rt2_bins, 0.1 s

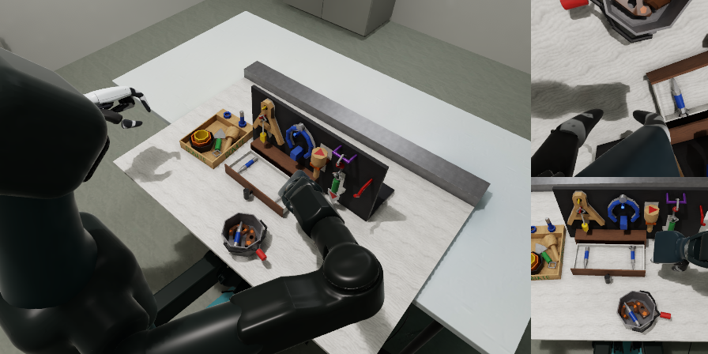R 490 -106 128, 20 -6 -98, 39 92 3, 36, tips -6 64 201, 0 116 198, -12 80 139, -35 88 135, -57 99 133. L 377 350 256, 36 -62 -69, 92 38 14, 38, tips -16 77 182, -7 168 173, 5 111 123, 28 117 119, 51 127 115. Camera 28 -422 942, 47 43 -77, 67 -74 0

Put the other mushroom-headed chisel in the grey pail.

0 135 137 125 119 121 130 167 128 128 128 128 128 128 128 128 128 128 128 128 128 128 128 128 128 128 128 128 128 136 128 128 128 128 128 128 128 128 128 128 128 128 128 128 128
